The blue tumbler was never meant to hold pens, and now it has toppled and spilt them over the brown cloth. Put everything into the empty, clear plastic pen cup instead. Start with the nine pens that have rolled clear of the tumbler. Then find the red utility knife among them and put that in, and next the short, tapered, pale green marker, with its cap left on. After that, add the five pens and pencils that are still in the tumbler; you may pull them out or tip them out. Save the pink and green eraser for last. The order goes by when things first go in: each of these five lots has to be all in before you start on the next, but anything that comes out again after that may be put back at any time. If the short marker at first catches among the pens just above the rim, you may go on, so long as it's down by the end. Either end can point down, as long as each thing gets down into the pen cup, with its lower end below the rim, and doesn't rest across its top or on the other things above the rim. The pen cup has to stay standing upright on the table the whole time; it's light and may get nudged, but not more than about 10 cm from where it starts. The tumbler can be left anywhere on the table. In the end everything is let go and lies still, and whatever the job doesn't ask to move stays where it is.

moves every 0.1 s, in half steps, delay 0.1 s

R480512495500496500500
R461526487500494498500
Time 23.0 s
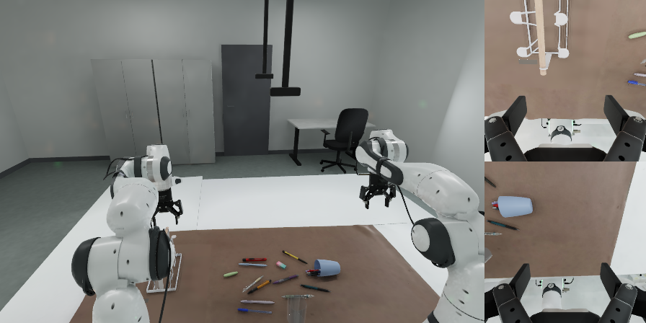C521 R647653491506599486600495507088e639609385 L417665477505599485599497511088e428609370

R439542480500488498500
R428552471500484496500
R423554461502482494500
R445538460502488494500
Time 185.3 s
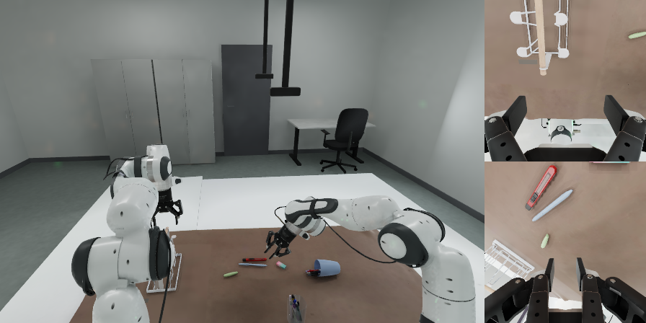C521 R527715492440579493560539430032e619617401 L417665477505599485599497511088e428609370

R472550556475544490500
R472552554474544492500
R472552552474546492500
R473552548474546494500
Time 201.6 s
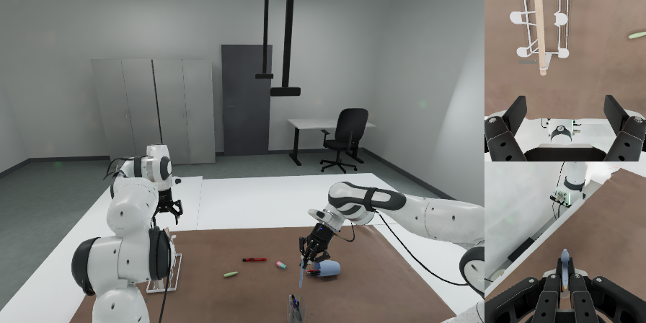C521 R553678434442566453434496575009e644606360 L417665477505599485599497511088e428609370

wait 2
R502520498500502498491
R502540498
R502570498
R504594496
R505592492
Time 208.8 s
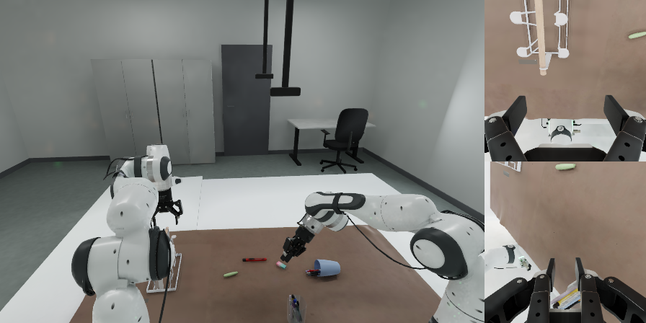C521 R542700468439575476567565535029e630608383 L417665477505599485599497511088e428609370

R474538582471540478508
R474540582471540478500
R474542582471542480500
R472542582471542480500
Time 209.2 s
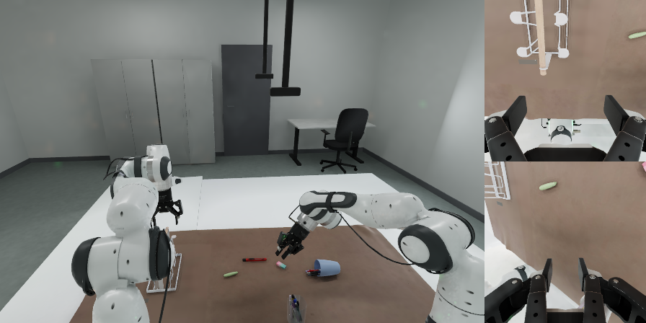C521 R539703477439576479577564509037e627611389 L417665477505599485599497511088e428609370

R472544580471542480500
R472546580473542480500
R471548578473542482505
R471550578473542482505
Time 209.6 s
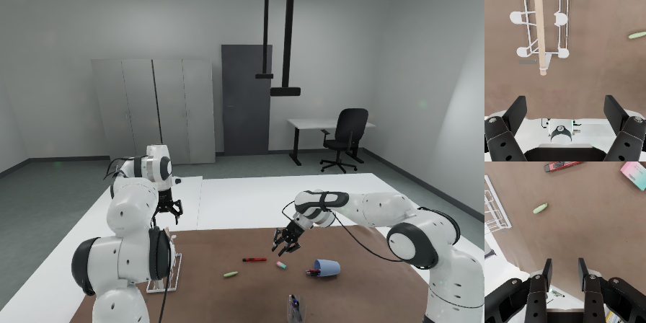C521 R536706486439577482579558481037e623614396 L417665477505599485599497511088e428609370

R471552576473542482505
R471554576473542482500
R473556574473542482500
R475556572473542484500
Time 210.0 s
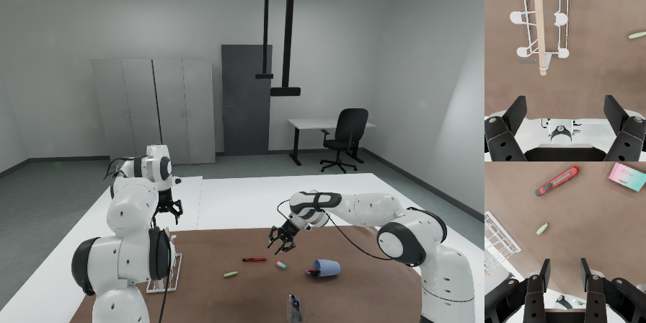C521 R532710494439578485575549455042e620618402 L417665477505599485599497511088e428609370

R477558571473542484500
R477558571473542484500
R477558567473544486500
R475558566475544486500
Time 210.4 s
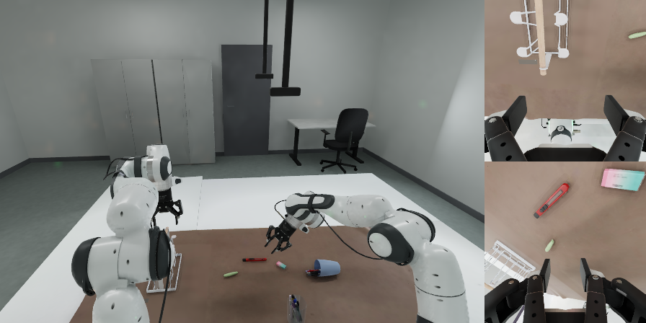C521 R530714501440579488563538433042e616622407 L417665477505599485599497511088e428609370

R476560562475544486500
R476560558475544488500
R478560557473544490500
R478560555473546490500
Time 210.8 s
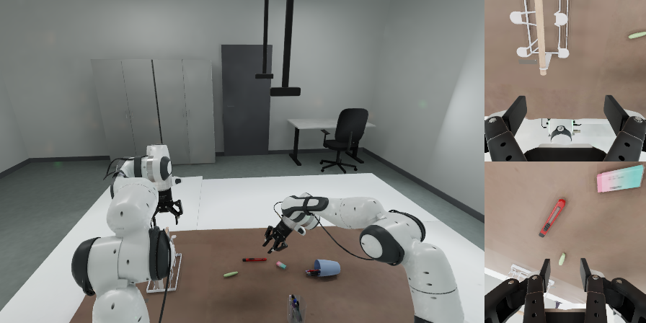C521 R527720508441580492546525415042e613626411 L417665477505599485599497511088e428609370

R478558551472546492500
R479558549474546494500
R477558545474546494500
R479562543474546496500
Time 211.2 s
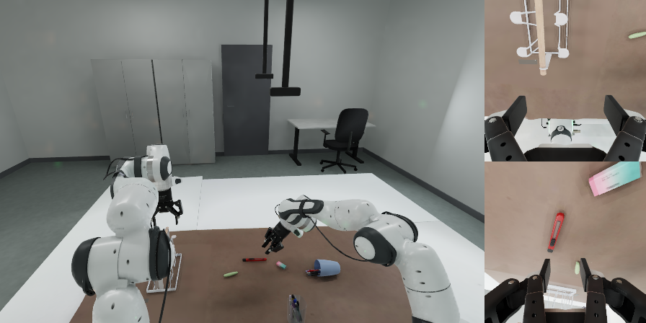C521 R526725513442581495525512404042e610630414 L417665477505599485599497511088e428609370

R480562535480534497500
R482560529486522497500
R484556523492512497500
R487550521496508498500
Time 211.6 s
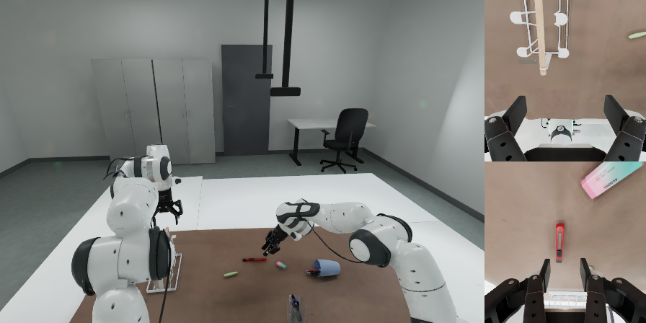C521 R525731515442582497508502400042e608633416 L417665477505599485599497511088e428609370

R487546521496506498500
R487544519496504498500
R487542519496504500500
R487542519
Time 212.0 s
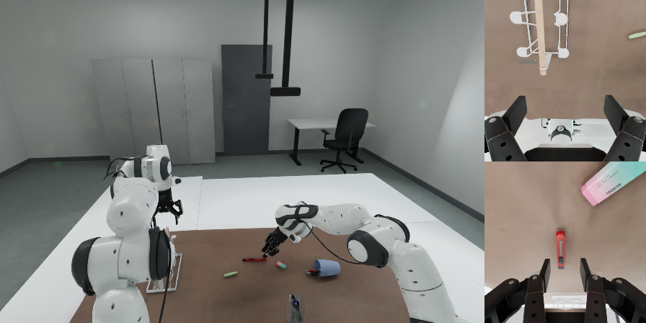C521 R525734516443582498505500400042e607634417 L417665477505599485599497511088e428609370

R487538519
R487532517
R487528517
R487524515
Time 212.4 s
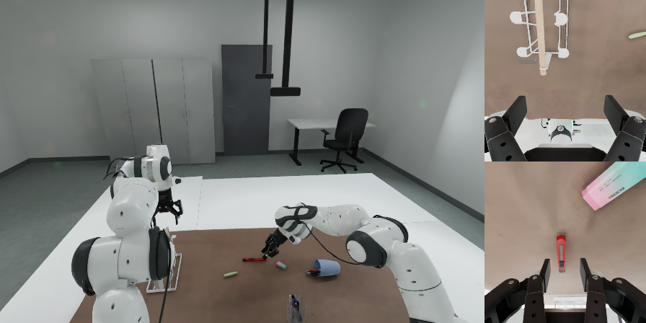C521 R525736516442582498504500400042e607635418 L417665477505599485599497511088e428609370

R487524515
R487526515
R489524515
R491518511
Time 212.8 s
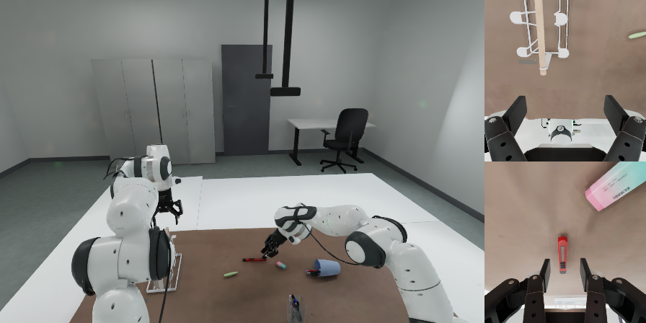C521 R524737517442582498504500400042e606636418 L417665477505599485599497511088e428609370

R493508508
hold
R500492498
R504492494
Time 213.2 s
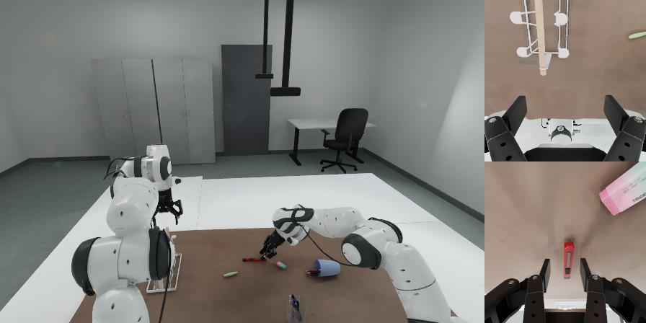C521 R523740519443582498504500400042e605639420 L417665477505599485599497511088e428609370

R505494492
R505496492
R505496492
R504496494
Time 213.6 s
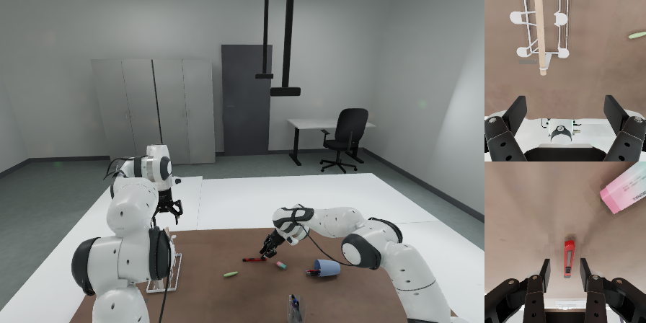C521 R523740519443582498504500400042e605639420 L417665477505599485599497511088e428609370

R504496494
R504496494
R504496494
R504496494
R504498494
R504500494
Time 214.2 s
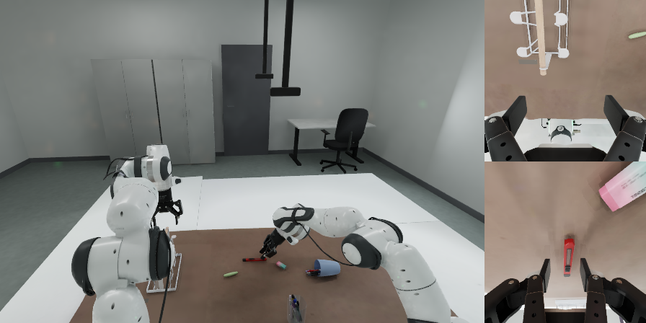C521 R523739519443582498504500400042e605639420 L417665477505599485599497511088e428609370

R504502494
R502502496
hold
hold
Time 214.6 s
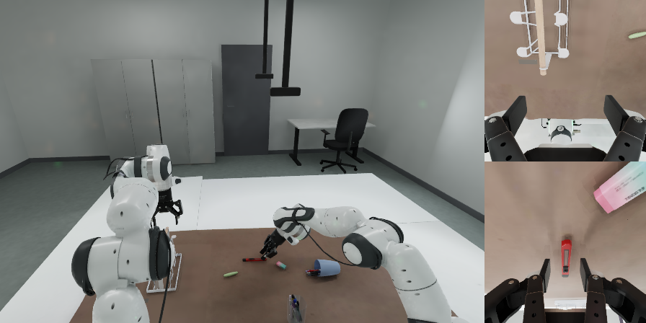C521 R523739518443582497504499400042e605638419 L417665477505599485599497511088e428609370

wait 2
R500508504
R500516504
R498520504
R498522504
R498524506
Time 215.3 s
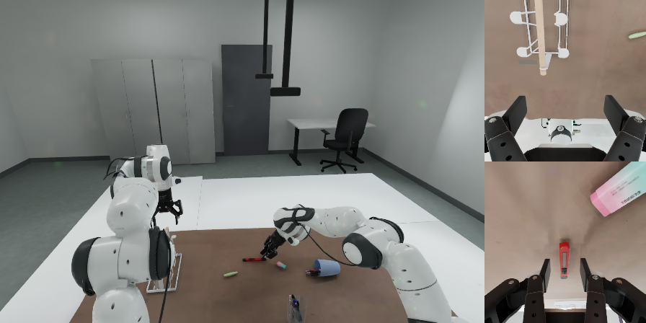C521 R524740517443582497504498400042e605638419 L417665477505599485599497511088e428609370

R498528506
R498528506
R495524508
R493520510
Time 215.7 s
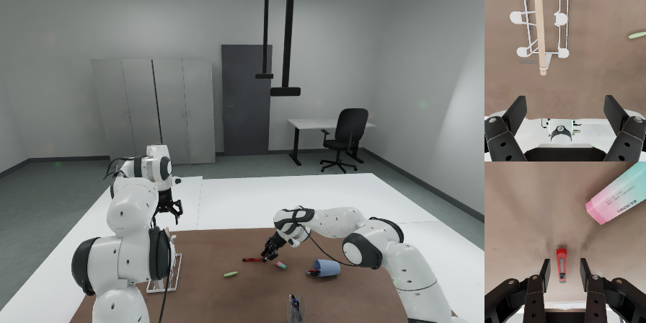C521 R525742516443582496503498400042e605638419 L417665477505599485599497511088e428609370

R493516512
R491514511
R491514511
R493512512
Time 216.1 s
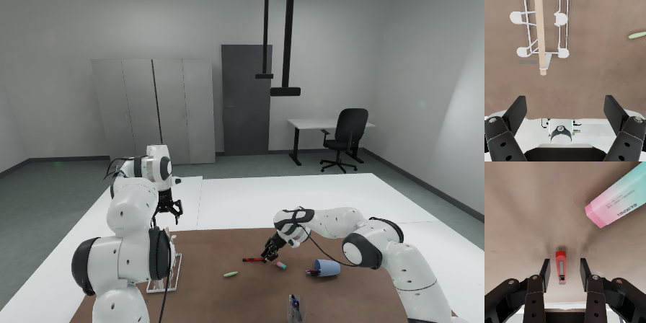C521 R525742516443582497503498400042e605638419 L417665477505599485599497511088e428609370

R495510510
R495504510
R497502508
R497502508
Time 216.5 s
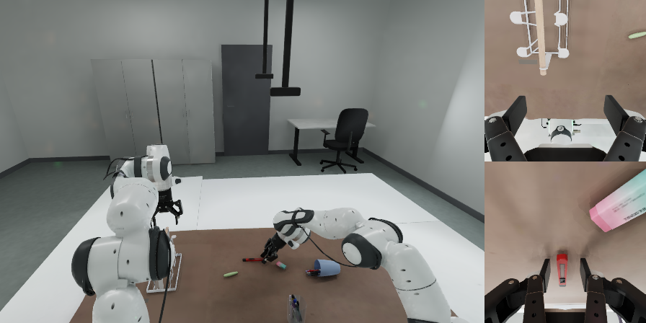C521 R524744517443582497504499400042e605639420 L417665477505599485599497511088e428609370

R498502506
R498502502
hold
hold
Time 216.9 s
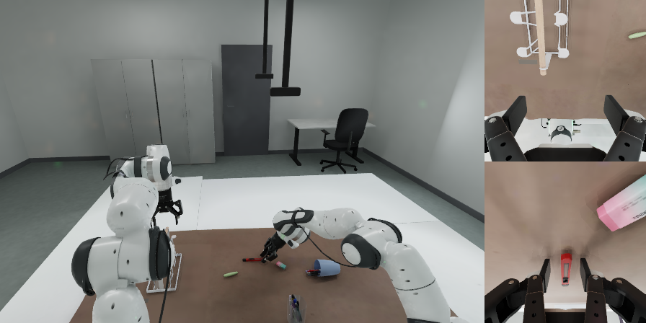C521 R524744518442582498504500400042e605640421 L417665477505599485599497511088e428609370

hold
hold
R500502496498500498460
R500502496498500498460
R500502496498500498460
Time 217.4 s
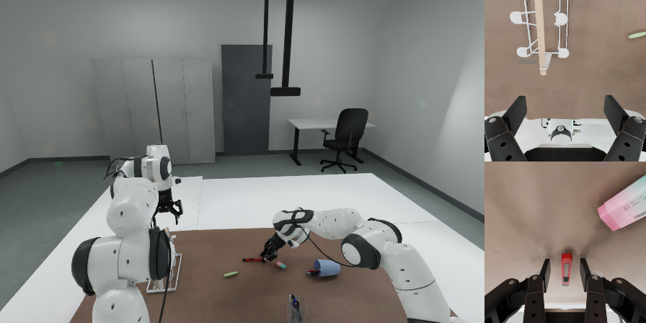C521 R524743518442582498504500400034e605640421 L417665477505599485599497511088e428609370

R502504496498500498474
R502504496498502498488
R502504496498502498488
R502504496498502498488
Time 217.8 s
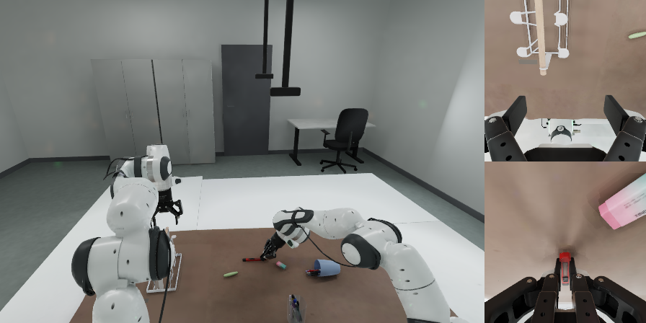C521 R524743518442582498504500400012e605640421 L417665477505599485599497511088e428609370

R502504496
R502504496
R502504496
R502504496
